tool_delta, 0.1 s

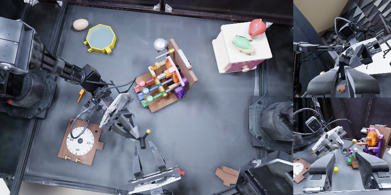R -17 562 -14, -29 -14 95, 96 -9 28, 35. L -44 558 15, 57 -26 -78, -54 60 -60, 5. Camera 718, -1 97 23, 100 1 0

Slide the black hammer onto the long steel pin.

R500500500500500500497 L500500500500500500495
